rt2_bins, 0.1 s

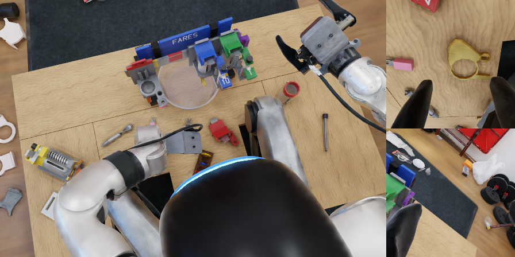R 328 -266 464, 95 8 -29, 23 -82 52, 85. L 253 85 217, 5 10 -99, -96 29 -2, 61. Camera 118 34 942, 21 -9 -97, -38 -92 0

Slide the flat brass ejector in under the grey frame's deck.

0 128 128 128 128 128 128 0 126 128 128 130 131 128 69
